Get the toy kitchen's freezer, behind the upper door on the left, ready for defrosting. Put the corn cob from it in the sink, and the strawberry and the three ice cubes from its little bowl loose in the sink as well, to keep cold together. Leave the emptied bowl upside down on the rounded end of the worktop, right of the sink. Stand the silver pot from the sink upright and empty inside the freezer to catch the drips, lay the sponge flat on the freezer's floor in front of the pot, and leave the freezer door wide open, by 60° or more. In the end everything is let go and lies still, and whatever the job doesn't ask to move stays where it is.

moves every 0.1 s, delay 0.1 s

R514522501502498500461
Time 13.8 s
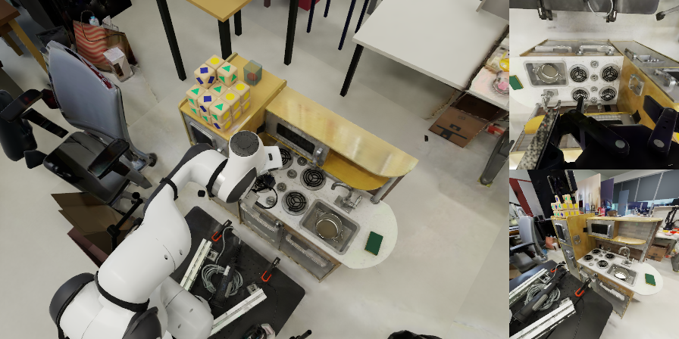C563 R494746368507598521419493558084e424665255

R529544501503496501461
R542564502505494501464
R548575503505492502474
R549578504505492502483
R548576507505491502493
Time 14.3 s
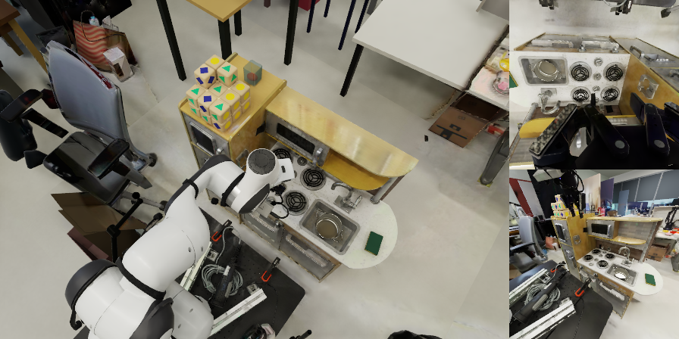C563 R505763367505597525416491554048e431664262

R548574509506491501500
R549573509506491501500
R551573510506492500500
R554572511505492499500
R556572513505491499500
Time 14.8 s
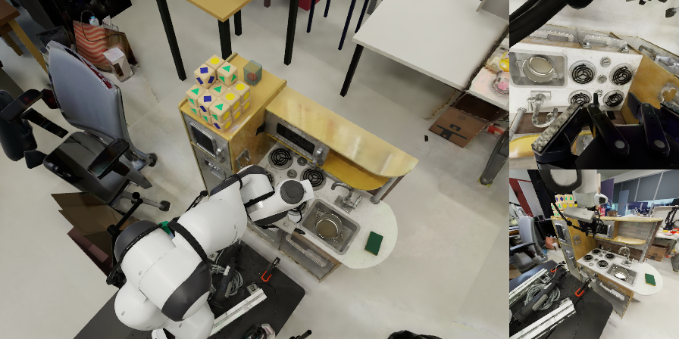C563 R521791366499594533412484545045e448666281

R558573514505491499500
R560575513505491498500
R562576513506492498500
R560578513505492497500
R558578514505492496500
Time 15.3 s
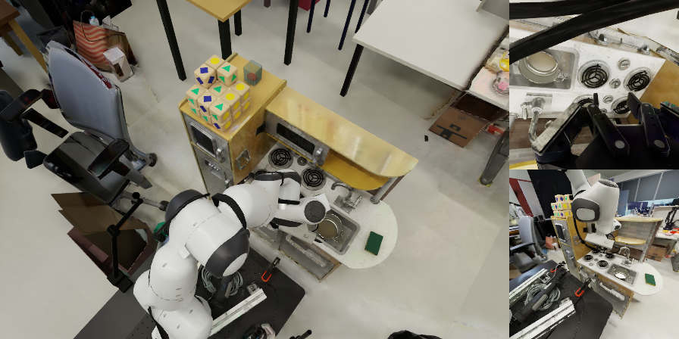C563 R538818367496593537408482536045e467678302

R556579516504493493500
R555579517503493490500
R554581517502495486500
R552582516500495483500
R551583515499496481500
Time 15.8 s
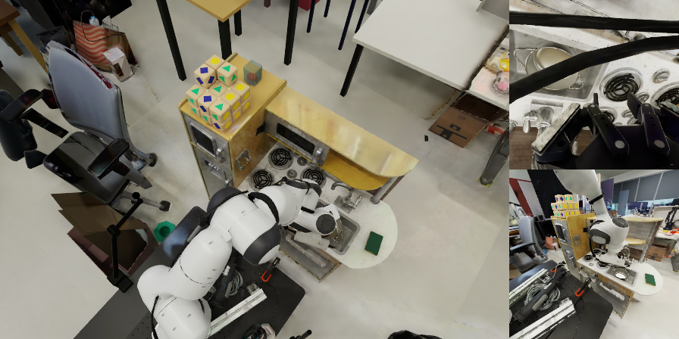C563 R554847368501592538404490528045e487700312

R551583514498497479500
R541560513500498484500
R530536510501499490500
R523514508502500494500
R520499508502501495500
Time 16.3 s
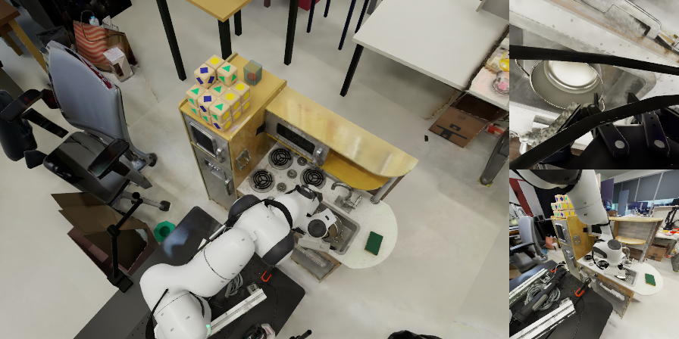C563 R564872369515592536403506523045e497723316

R516493508502501496500
R511493506502500497500
R508495504
R507497502
R507497502
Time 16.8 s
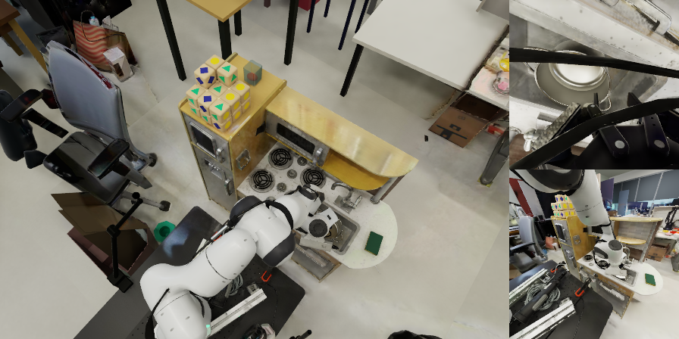C563 R567871371517592537403508524045e498725316

R507497502
R507497502
R507497502
R507497502
R506497502
R504499502
R502500501
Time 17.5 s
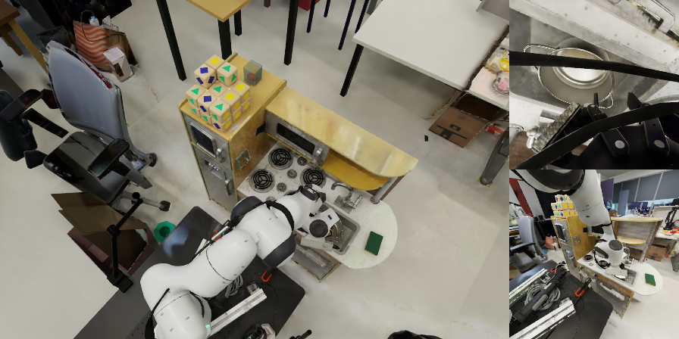C563 R568871371518591537403509524045e498726315

hold
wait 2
R500509500
R500516500
R501523500
R501527499
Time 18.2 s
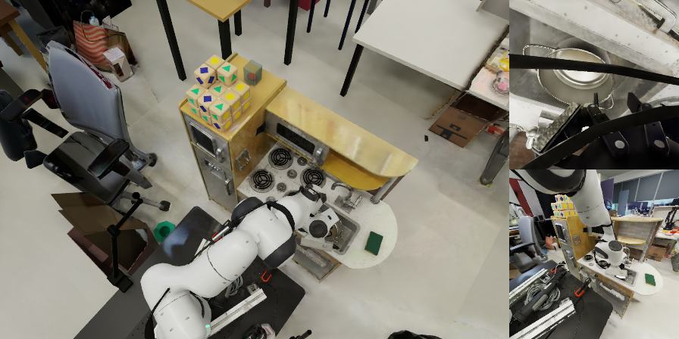C563 R568872371518591538403509524045e499727315

R502528500
R503528500
R504519501
R504511502
R504504503
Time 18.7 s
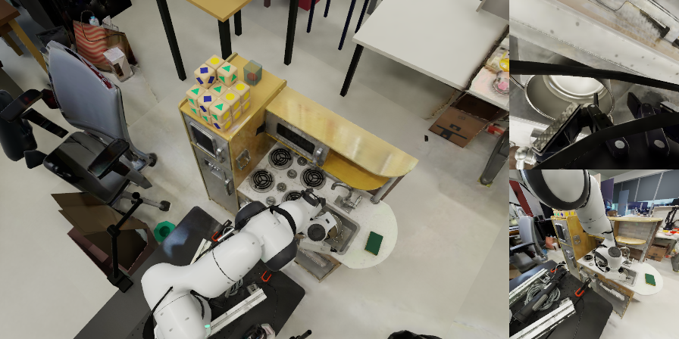C563 R568881370517591537403509524045e501735315

R504500503
R503499503
R501499502
hold
hold
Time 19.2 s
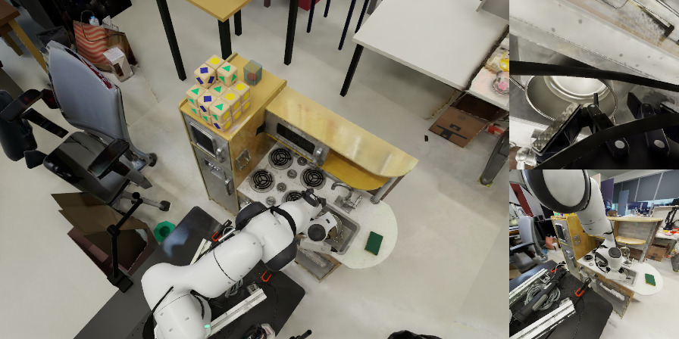C563 R568882371518591538403509524045e501736315

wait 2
R500501500499500500460
R500501500499500500460
R500501500499500500460
R500501500499500500469
R500501500499500500479
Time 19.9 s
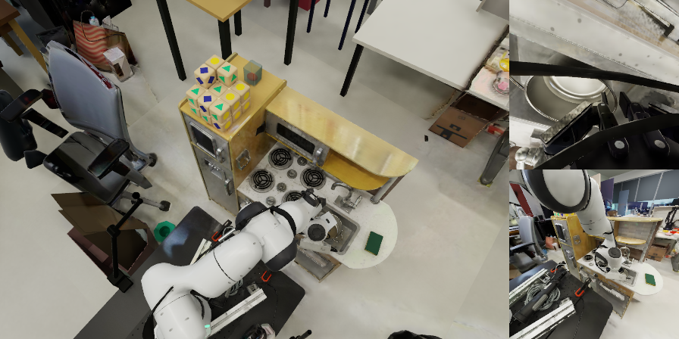C563 R568882371518591538403509524017e501736315

R500501500499500500488
R500501500499500500493
R500501500500500500493
R500501500500501500493
hold
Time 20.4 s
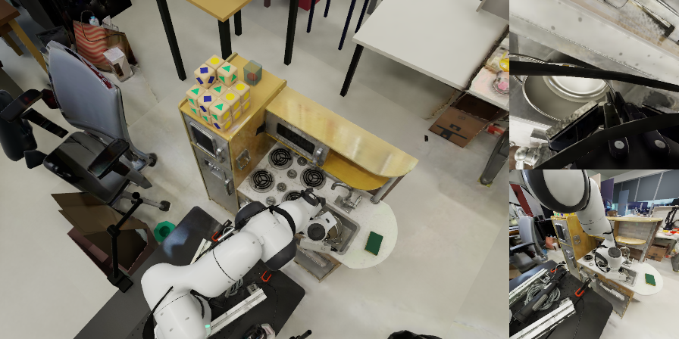C563 R568882371518591537403510524007e501736316

hold
hold
hold
hold
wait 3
R501474502501500499493
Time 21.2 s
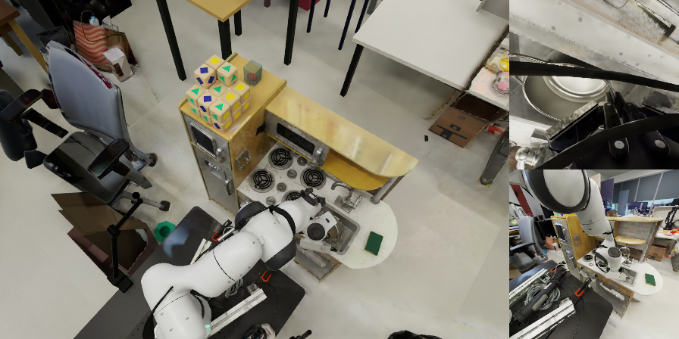C563 R569882371519591537404510524007e500735316

R503447504502499498493
R504421506503499498493
R502401505503498498493
R480403510502490499493
R456414514501481500493
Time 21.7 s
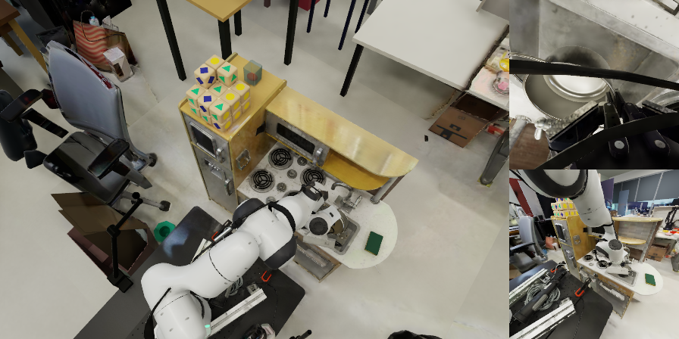C563 R574866375523589539404514525007e499727315

R428444521499472502493
R410469525497465503493
R403486526496460503493
R403494526496459503493
R407494526496458502493
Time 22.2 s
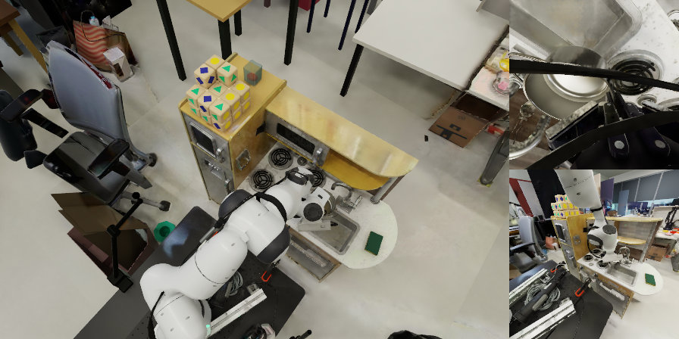C563 R552851389509589545401514493007e492710315

R410492526497458501493
R412489527497459501493
R413488527497459501493
R415492527497461501493
R418497526497464501493
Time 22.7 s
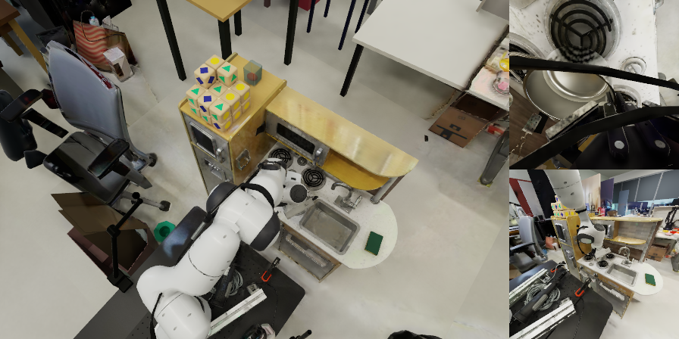C563 R521853405487590541416512447007e484708322

R430508523498473501493
R442517521499482501493
R464521512499489501493
R483523506499493501493
R498515501500495500493
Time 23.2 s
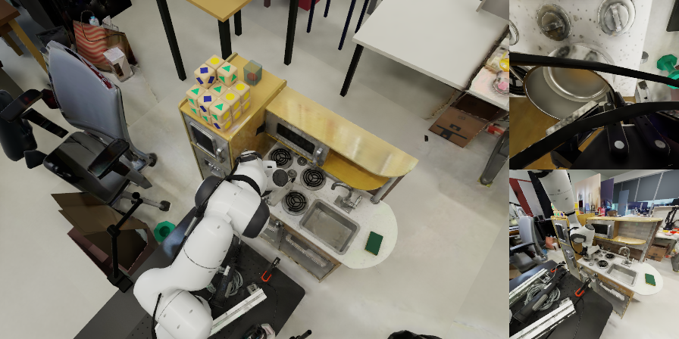C563 R496858415476591534432509427007e477711329

R504507499500497500493
R504502498500497499493
R502501496500497500493
R501501496500496500493
R501501495500496500493
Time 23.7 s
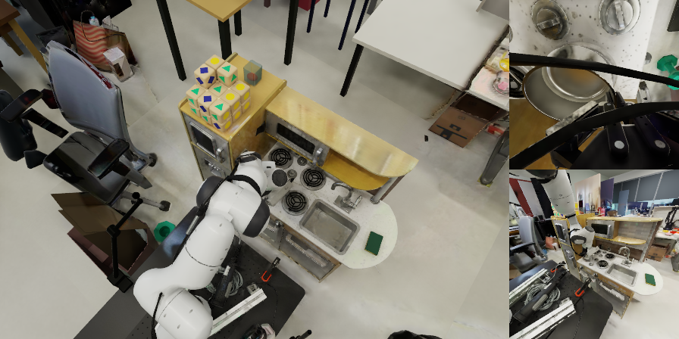C563 R496860416476591534432509427007e478714330

R501501495500496500493
R501501495500496500493
R501501495500496500534
R501501495500496500534
R501501495500497500532
R500500497500498500523
R498498499500499501513
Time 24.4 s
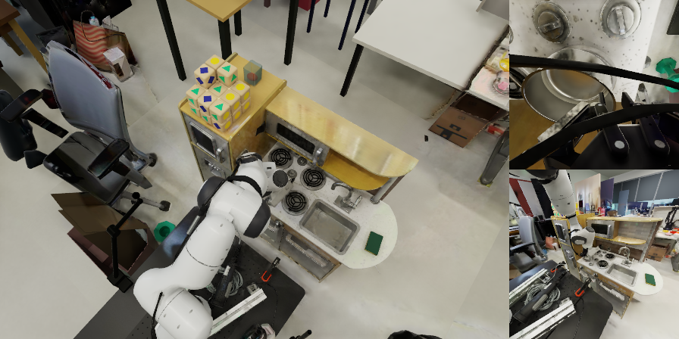C563 R497861415476591534434510426032e478714330

R497497500500499501505
R497497501
R497497501
R497497501
R497497501
R497497501
R497497500
R497497500
R498497500
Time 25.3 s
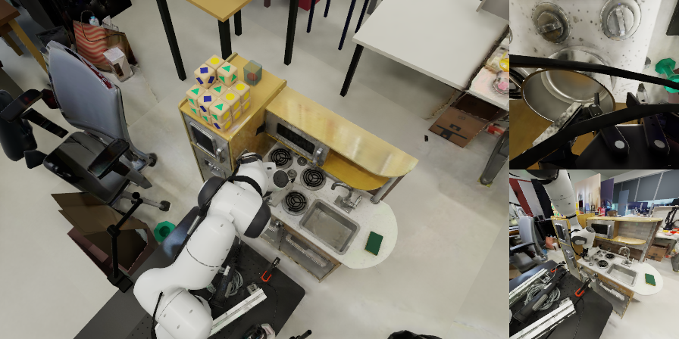C563 R497862415476591533434510425042e478714330

R498497500
R498471500
R498446500499500502500
R494423495498501502500
R491408485495502501500
R482406467491504499506
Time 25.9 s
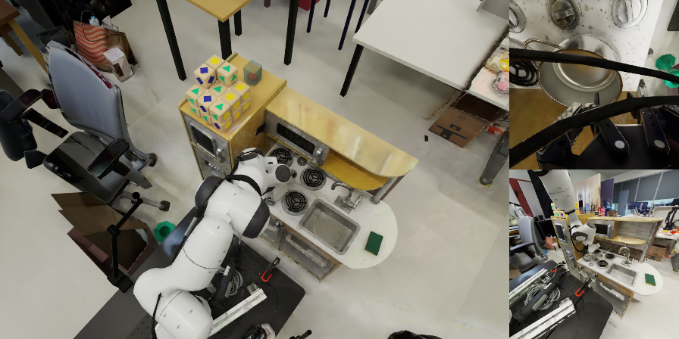C563 R497851418474590534435510424042e476708327

R473410453487506497506
R466416444485507495505
R462419440485508494500
R462421438486509494500
R463421437486510494500
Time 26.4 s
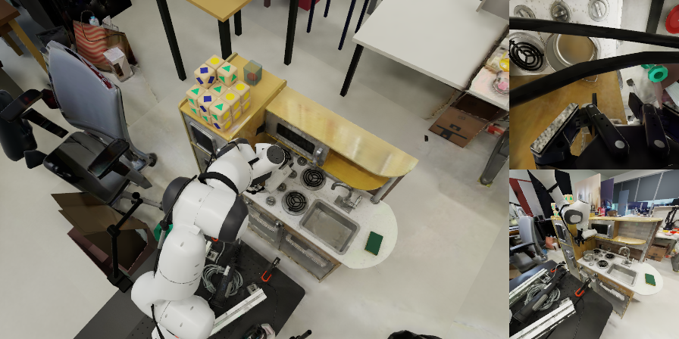C563 R491821409479595523433504426048e461684315

R467423435489519496500
R469425434491527497500
R473436436496536498500
R476447439499542499500
R480460444502545500500
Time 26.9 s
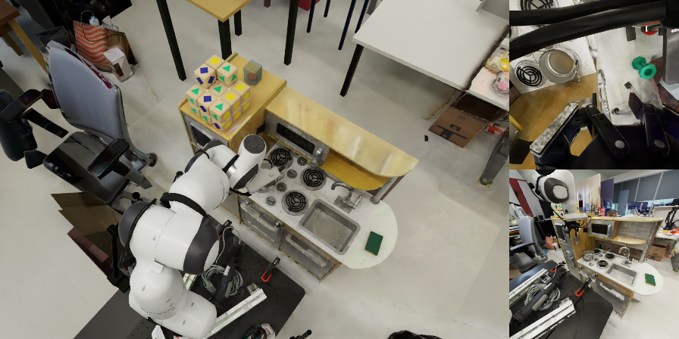C563 R482796393489598515416499446049e446668293

R484469449505546500500
R487476456507546499500
R489480460508546499500
R490482464509547498500
R492483467509547498500
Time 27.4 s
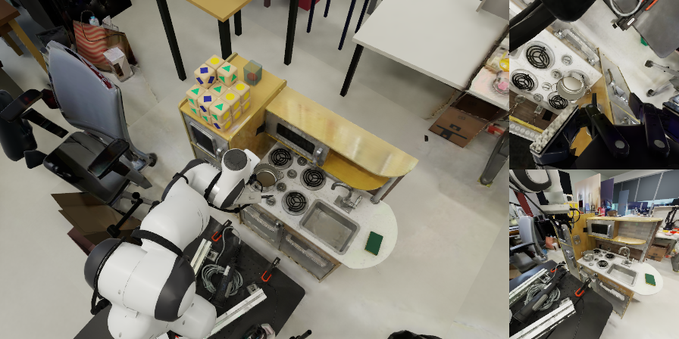C563 R477786379499598522400499498049e436663273

R491485473509547498500
R490487478509547498500
R482495500508541498500
R475503520507536497500
R470512541504524498500
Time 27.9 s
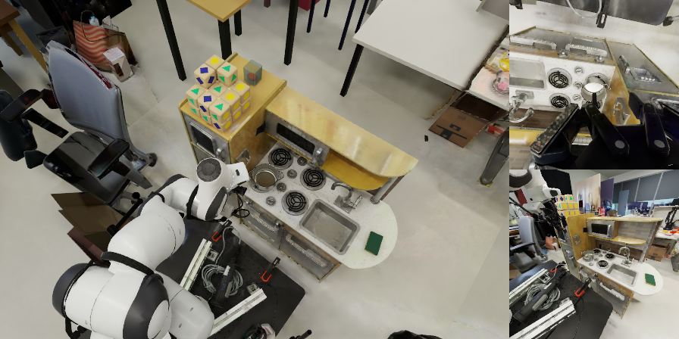C563 R472782376514596526413499550049e425664265

R468519557502515499500
R468523570501509501500
R468526578501506503500
R466528582501505505500
R464530583500505507500
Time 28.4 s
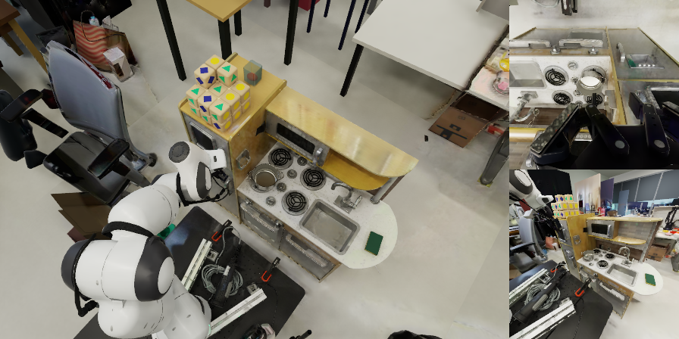C563 R459787394525594525421505561049e427665280

R474523561500505507500
R484517540499504507500
R491511520499504505500
R493505508499503502500
R494500502
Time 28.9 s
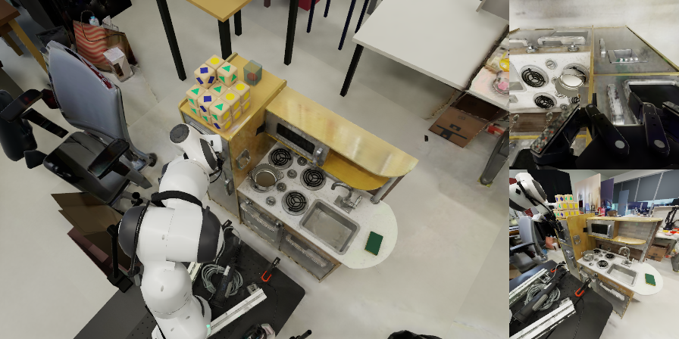C563 R453794412519595524422500563049e448670297

R494499499
R494499498
R494500497
R495500497
R495500497
R495500497
R495500497
R495500497
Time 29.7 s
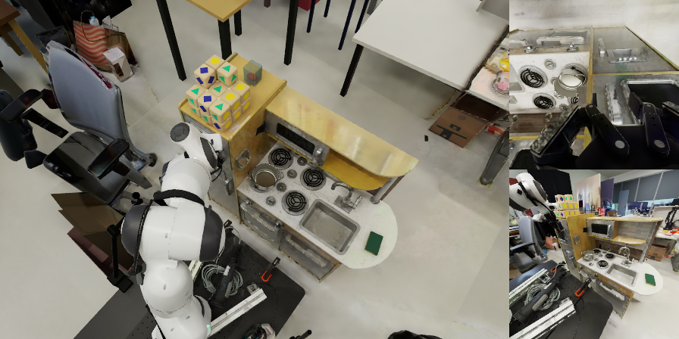C563 R453794413519595524422500563049e449670298

R495499498
R497499498
hold
hold
R501498499
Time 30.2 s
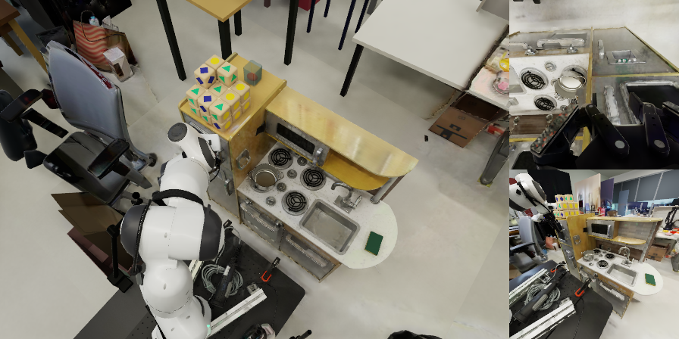C563 R451794413520595523423500564049e449670298

R501498499
R501498499
R501498499
R501498499
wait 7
R505504506
R511506513
R515507520
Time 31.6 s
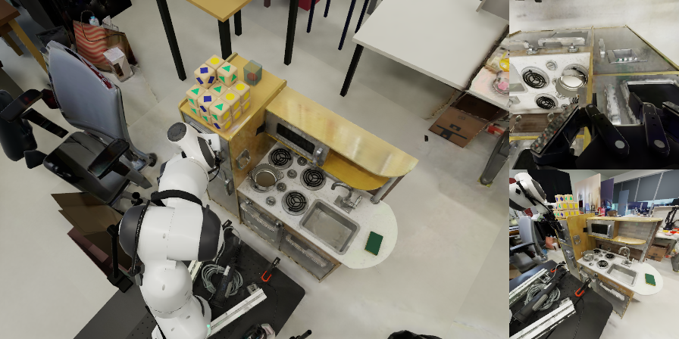C563 R452793413521595523424501564049e449670298

R516509527
R510510524
R504511519500500503500
R500510513500499503500
R498508509
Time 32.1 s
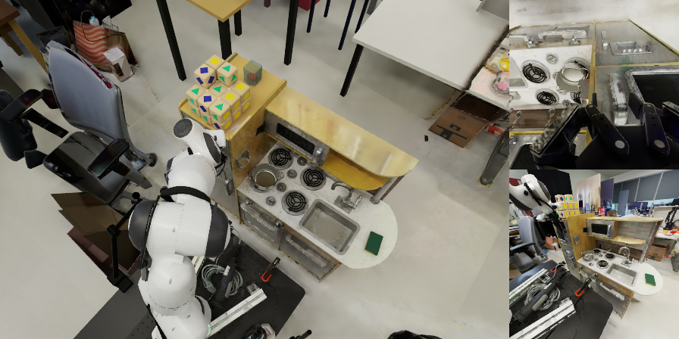C563 R458794417522595524424502565049e452672301

R498506508
R499505508
R499505508
R499505507
R499506507
R499506507
R499506507
R499506507
R499506507
R499505507
R499504506
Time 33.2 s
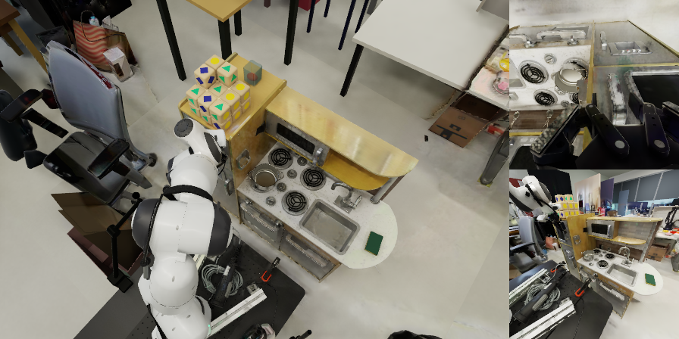C563 R457795418521595524423501564049e453673302

R499502504
R500501502
hold
hold
hold
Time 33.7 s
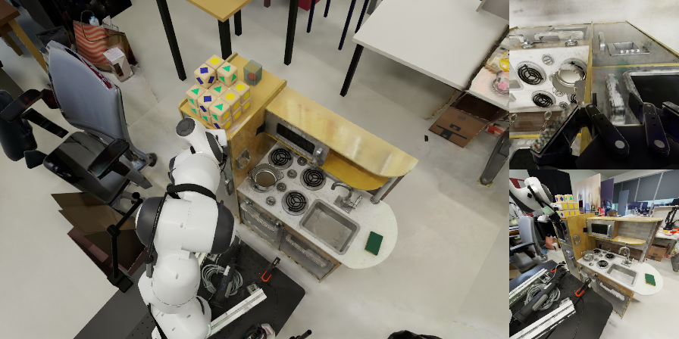C563 R457796419520595524423500564049e455674304

R500499501500500500460
R500499501500500500460
R500499501500500500460
R499500500500500500465
R500500499500500500474
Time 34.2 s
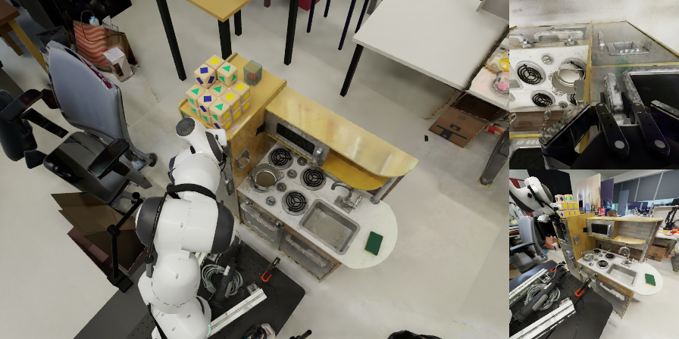C563 R457796420520595524423500564023e455674304

R502500498499501500480
R502500498499501500480
R502500498499501500480
R502500498
R502500498
R502500498
R502500498
R502500498
R502500497
R502500497
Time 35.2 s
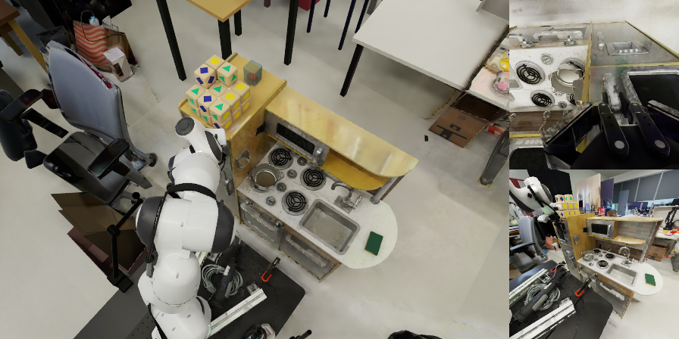C563 R457796420520595524423500564020e454674304

R502500498
R487500486500506500490
R472500475500511500490
R457500467500516500490
R444500462500518500490
R435500463501518500490
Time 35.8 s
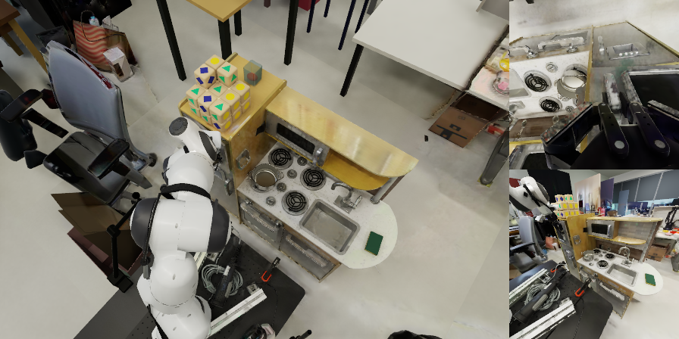C563 R452796416523595520432501573020e451673303

R429500467501516500490
R426500475502516501490
R426500482502516501490
R427500490502516501490
R426500496501517502490
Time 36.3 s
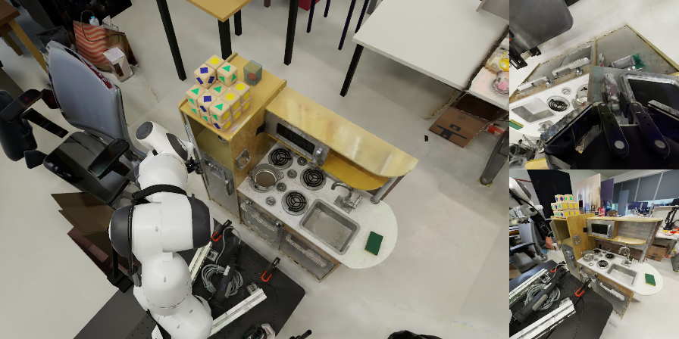C563 R430796407529595513454502589021e442671303

R427500504501519502490
R428500510500521502490
R429500517500521502490
R428500524500521502490
R429500531500521503490
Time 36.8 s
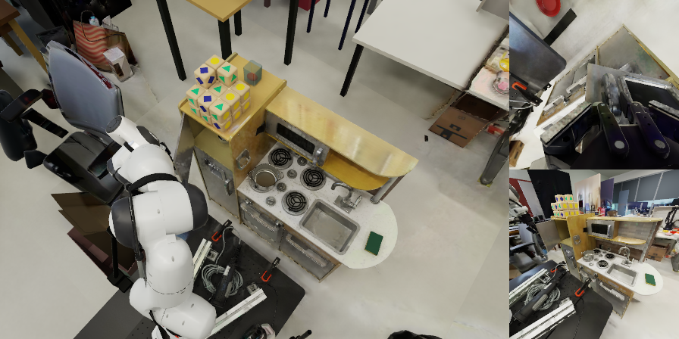C563 R408796407533594505483500599022e438677313

R430500538500522503490
R432500545500522504490
R434500551500522505490
R450501543501515505490
R465501534501507505490
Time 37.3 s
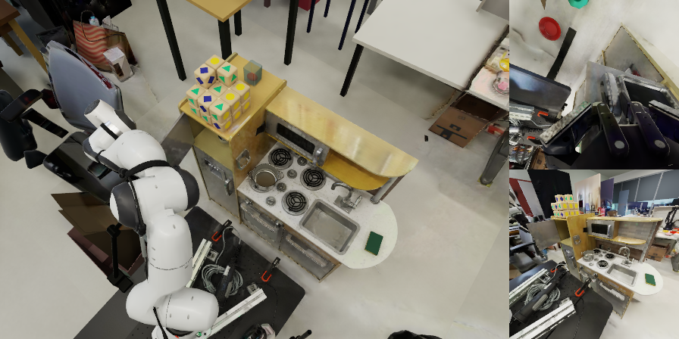C563 R389796417535593495515500599022e431689328

R478501524501502505490
R485501518501499505490
R488501515501497505490
R490501514502497505490
R490501514502496505490
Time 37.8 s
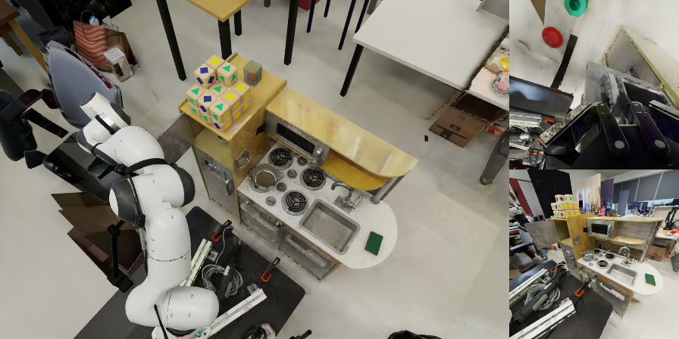C563 R385796420534594492522501598023e427696333

R490501514502496504490
R490501514502496504490
R490501514502496504521
R490501514502496504521
R490501513502496504521
R492502510501497504512
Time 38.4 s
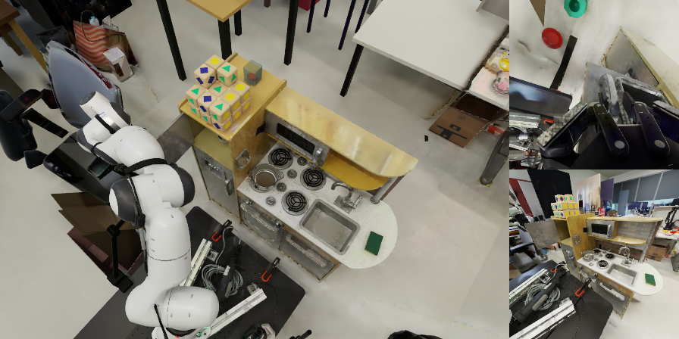C563 R384795422533594492520501598035e427696333

R495503505501498502500
R497503503
R497502502
R498501501
R498501501
R498501501
R498501501
R498501501
R498501501
R499502501
R492477502503500504500
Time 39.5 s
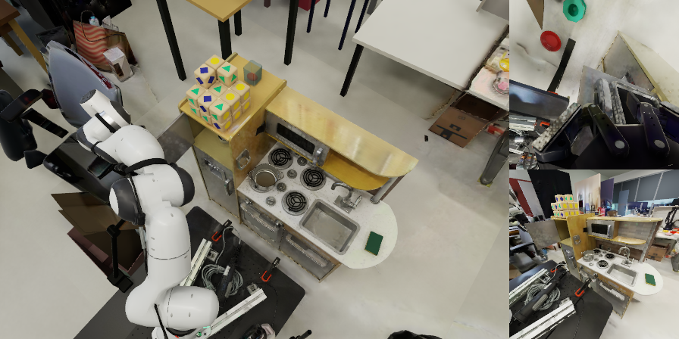C563 R382796424531595494519500598043e426697334

R486453502506500506500
R485429501507500506500
R489413497508499506500
R500407493508497504500
R512408488507495501500
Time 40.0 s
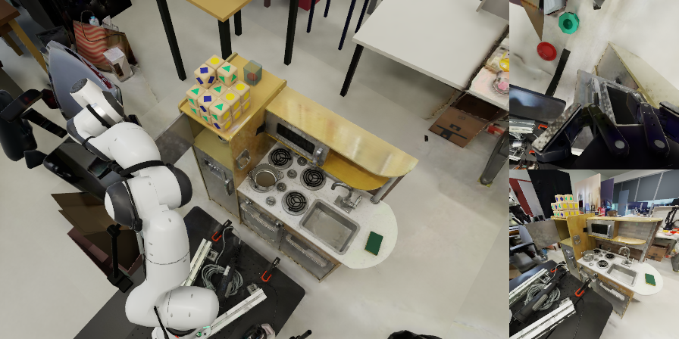C563 R376778428524597502518493598043e426691329

R533421484506491496500
R548435481506488492500
R567468477504485486540
R580497473503482482540
R587519474503480479538
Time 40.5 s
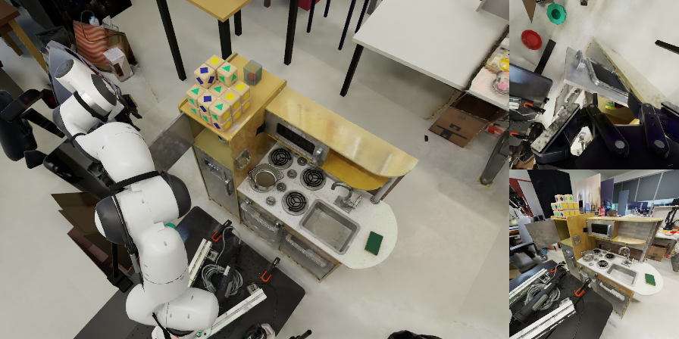C563 R387751428527595515504484599051e429678315

R592529474504479477529
R594531473504479476520
R593529471504479475510
R590530471503478475500
R586534472503477475500
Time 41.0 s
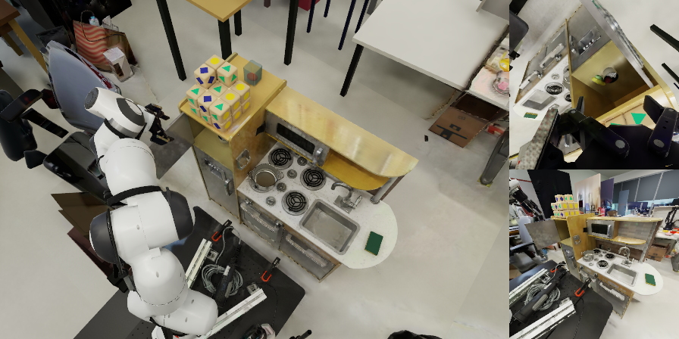C563 R418759426545585528474482595085e433670302

R576545476501477476500
R566555481499476477500
R549567489497478480500
R534576497496479483500
R517583509499482485500
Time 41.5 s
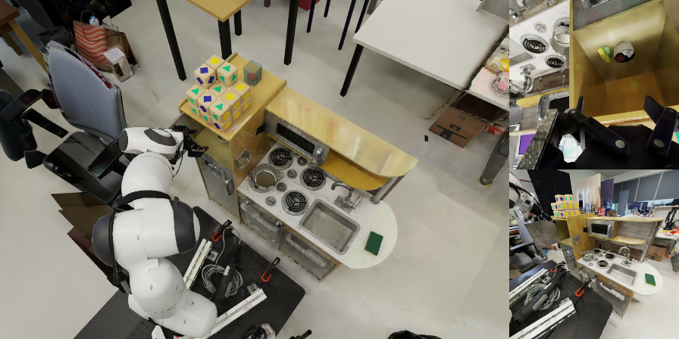C563 R445775424558568544443495582085e436670300

R505586519502484487500
R490583531509487488500
R479576541515489488500
R478553534513493493500
R482533522508497497500
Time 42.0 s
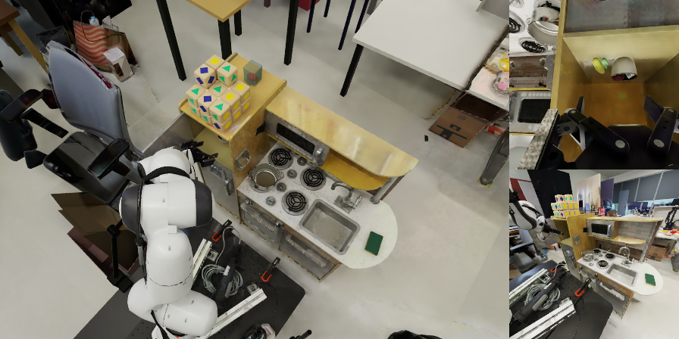C563 R447803432560553560428503570085e441681319

R491514511504499500500
R497499506503500501500
R500495501503499501500
R500497498
R499499495
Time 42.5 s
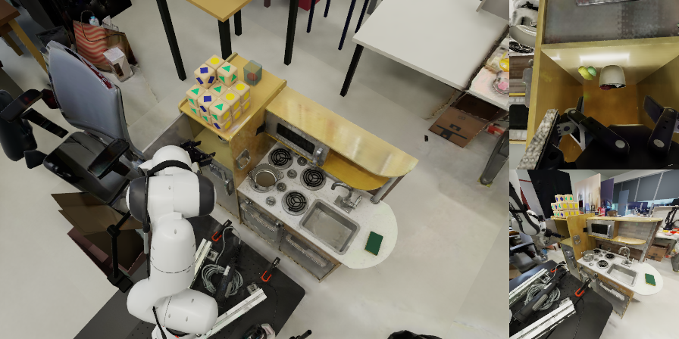C563 R444809438561549563427502569085e441688327

R498500494
R498500494
R498500494
R498500494
R498500493
R499500493
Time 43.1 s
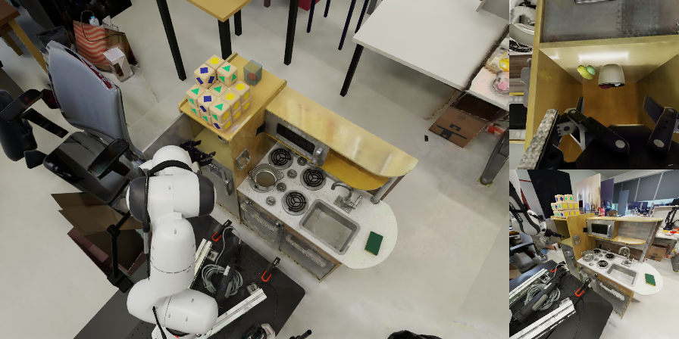C563 R444809438560549563427501568085e441688327

R499499494
R500498495
R500498495
R500498496
R500497496
